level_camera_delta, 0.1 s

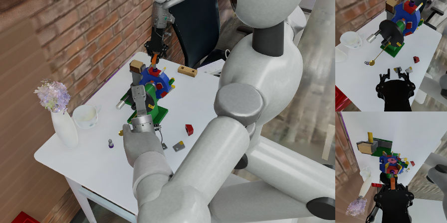R -52 708 935, -13 97 -21, 96 6 -29, 14. L -78 833 683, -5 75 66, 97 -11 20, 27. Camera 983, 0 73 68, 100 0 0

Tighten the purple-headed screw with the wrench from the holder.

R501503500500500500486 L500500500
